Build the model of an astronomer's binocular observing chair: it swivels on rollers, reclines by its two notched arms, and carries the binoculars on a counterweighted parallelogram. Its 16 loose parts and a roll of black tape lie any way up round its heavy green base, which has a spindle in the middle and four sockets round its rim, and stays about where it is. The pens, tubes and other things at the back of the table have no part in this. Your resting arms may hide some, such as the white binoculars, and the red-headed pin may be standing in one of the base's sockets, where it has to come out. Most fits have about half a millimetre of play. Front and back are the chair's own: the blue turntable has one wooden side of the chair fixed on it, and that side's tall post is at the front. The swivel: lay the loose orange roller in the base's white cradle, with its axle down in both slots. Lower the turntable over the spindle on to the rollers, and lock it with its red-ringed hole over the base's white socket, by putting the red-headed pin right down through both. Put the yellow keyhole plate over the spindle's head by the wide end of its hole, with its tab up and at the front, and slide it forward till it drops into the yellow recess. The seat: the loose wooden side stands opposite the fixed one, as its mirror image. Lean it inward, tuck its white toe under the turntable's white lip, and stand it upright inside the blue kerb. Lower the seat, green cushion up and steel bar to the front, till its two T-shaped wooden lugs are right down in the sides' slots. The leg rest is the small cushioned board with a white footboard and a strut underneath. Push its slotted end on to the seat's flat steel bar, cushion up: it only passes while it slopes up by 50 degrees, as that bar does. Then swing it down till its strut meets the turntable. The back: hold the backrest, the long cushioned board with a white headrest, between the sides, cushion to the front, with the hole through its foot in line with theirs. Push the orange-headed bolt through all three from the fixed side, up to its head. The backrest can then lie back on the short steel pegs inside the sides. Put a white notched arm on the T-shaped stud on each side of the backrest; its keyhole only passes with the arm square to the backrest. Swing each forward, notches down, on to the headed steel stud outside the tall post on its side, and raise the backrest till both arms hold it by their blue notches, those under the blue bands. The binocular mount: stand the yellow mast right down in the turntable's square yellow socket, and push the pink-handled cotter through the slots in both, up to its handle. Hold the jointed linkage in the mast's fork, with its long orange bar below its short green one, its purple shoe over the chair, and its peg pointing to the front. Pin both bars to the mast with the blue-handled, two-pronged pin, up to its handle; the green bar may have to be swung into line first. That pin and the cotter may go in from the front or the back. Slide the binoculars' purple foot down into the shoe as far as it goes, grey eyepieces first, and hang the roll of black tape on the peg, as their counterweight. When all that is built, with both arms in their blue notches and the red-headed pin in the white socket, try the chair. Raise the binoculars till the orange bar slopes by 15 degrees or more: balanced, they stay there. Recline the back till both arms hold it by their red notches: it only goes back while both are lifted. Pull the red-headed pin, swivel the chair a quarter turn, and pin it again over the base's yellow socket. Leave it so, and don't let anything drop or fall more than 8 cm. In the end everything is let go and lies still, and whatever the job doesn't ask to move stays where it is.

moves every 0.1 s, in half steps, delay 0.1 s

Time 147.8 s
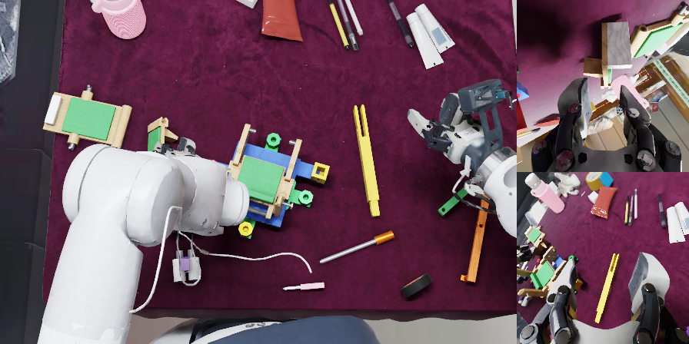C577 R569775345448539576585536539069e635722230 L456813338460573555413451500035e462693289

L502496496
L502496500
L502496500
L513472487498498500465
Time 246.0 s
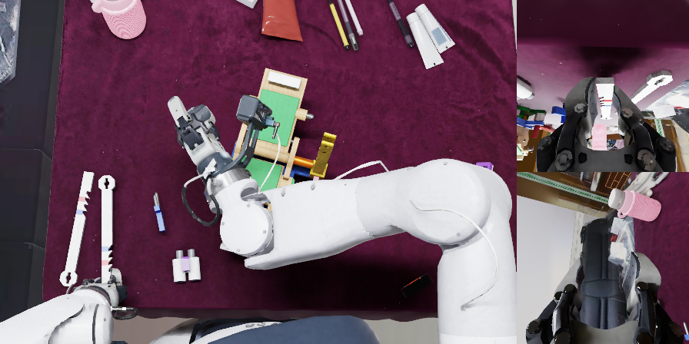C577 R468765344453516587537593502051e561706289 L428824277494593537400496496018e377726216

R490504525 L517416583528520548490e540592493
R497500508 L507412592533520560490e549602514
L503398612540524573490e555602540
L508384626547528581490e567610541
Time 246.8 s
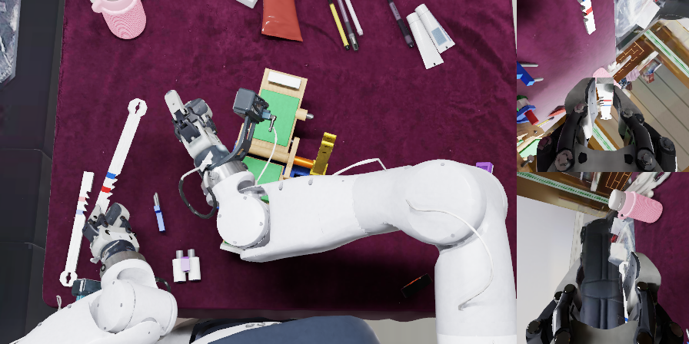C577 R467765347453516587537593503051e560707289 L430790313456542579438422507018e391751221

L519424561529518556490
L527452508517512535490
L521480490507506515490e515512483
L508498497e511510483
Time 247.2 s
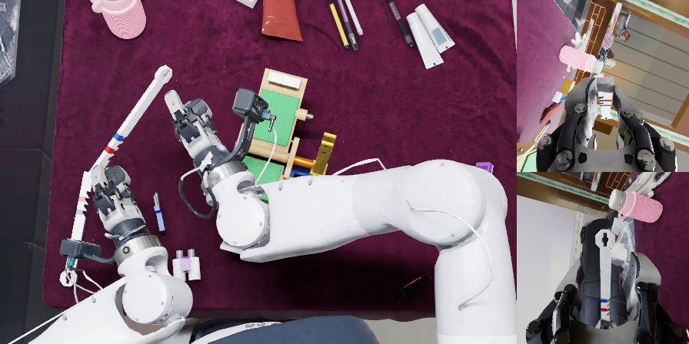C577 R467765347453516587537593503051e560707289 L434779320455516588463407498018e397757223

L496502498
hold
hold
hold
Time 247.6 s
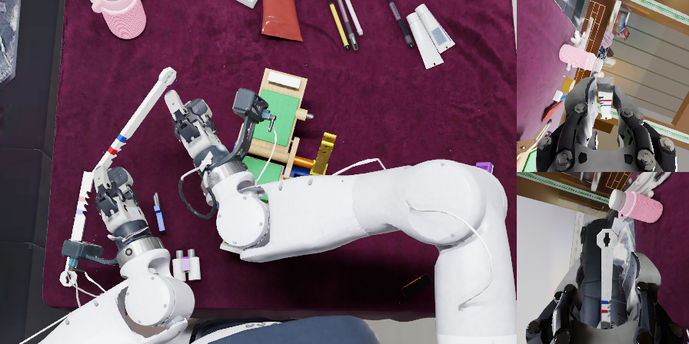C577 R467765347453516587537593503051e560707289 L434779319455516588464407498018e398758221

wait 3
R493506517
R486510531
R490510527
R492508521
R489508519
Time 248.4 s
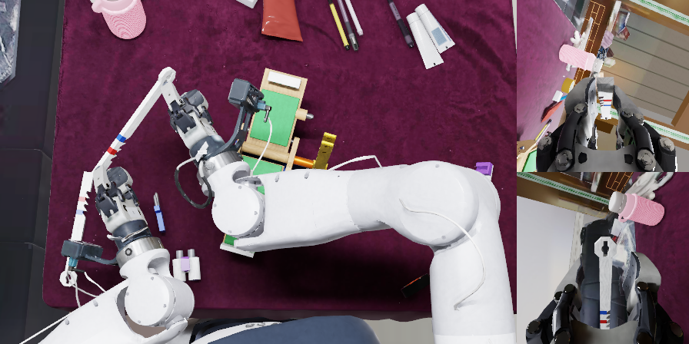C577 R465766352453516587537593503051e558709289 L434779319455516588464407498018e398758221

R489506519
R491504517
R493504511
R495504508
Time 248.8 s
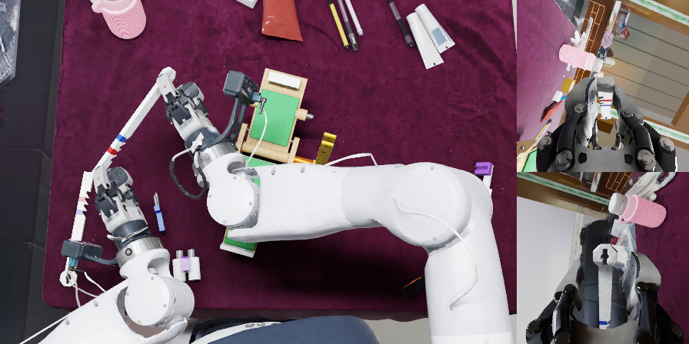C577 R463767355453516587537593503051e557710289 L434779319455516588464407498018e398758221

R495506508
R495504512
R495504508
R495504506
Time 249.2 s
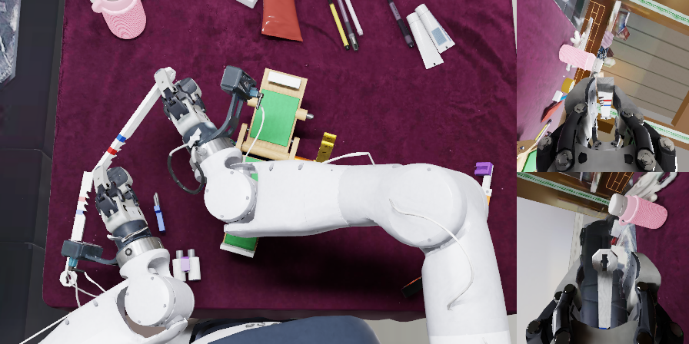C577 R462767357453516587537593503051e556711289 L434779319455516588464407498018e398758221

R496504502498500500460
R498504500498500500460
R500502500500500500460
R500502500500500500469
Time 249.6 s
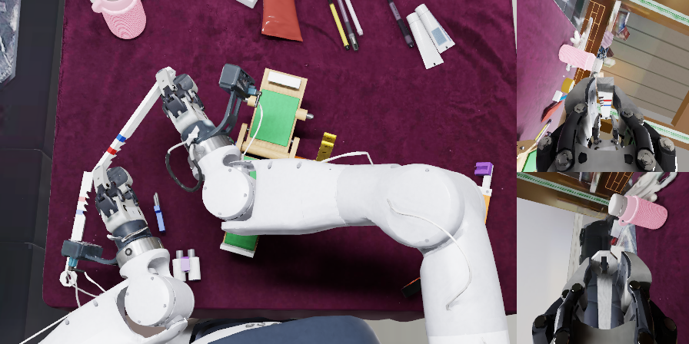C577 R462767358453516587537593502032e555712289 L434779319455516588464407498018e398758221

R500502500500500500469
R500502500500500500469
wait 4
L500500500500500500514
L500500500500500500514
L500500500500500500512
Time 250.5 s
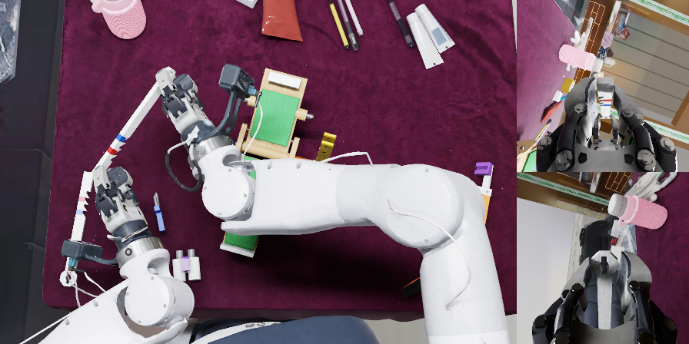C577 R462768358453516587537593502032e555712289 L434779319455516588464407498024e398758221

hold
hold
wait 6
L510496479
L523492458
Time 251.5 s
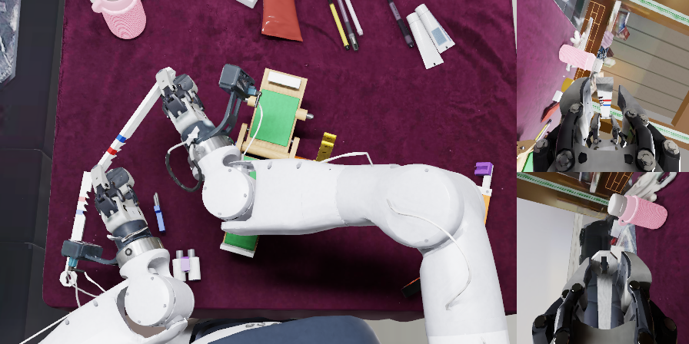C577 R462768358453516587537593502032e555712289 L434778319455515588464407497031e398758220

L532496445e524516448
L534498445e531518437
L523494458496506504500
L518488474497514510500
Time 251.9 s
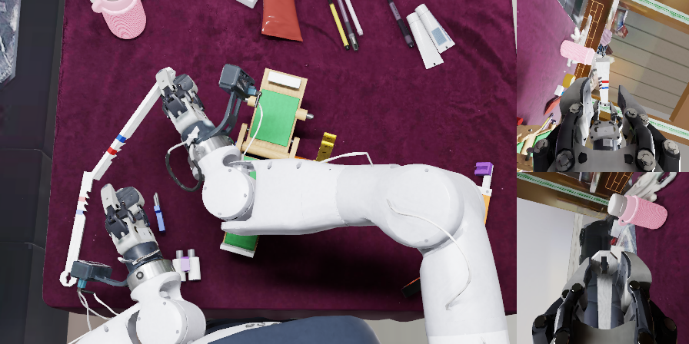C577 R462768358453516587537593502032e555712289 L440776310456515588465406498031e401759213

L519496484500528522539e475472464
L523512486500536530539e467464461
L519528482499540536527
L521530484499544540508
